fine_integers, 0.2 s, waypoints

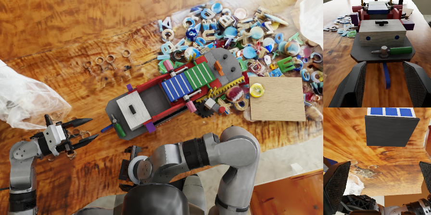R 129 97 79, 4 51 -86, -100 10 1, 80. L 226 186 106, 44 -88 -20, -90 -44 -2, 40. Camera 117 -2 846, 23 1 -97, 4 -100 0
12863,9667,7910,-18140,20089,5093,7952,22553,18607,10634,17196,-10843,14149,4011

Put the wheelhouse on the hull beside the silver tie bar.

12457,9742,7709,-18283,19774,5230,8011,22553,18606,10636,17195,-10842,14149,4026
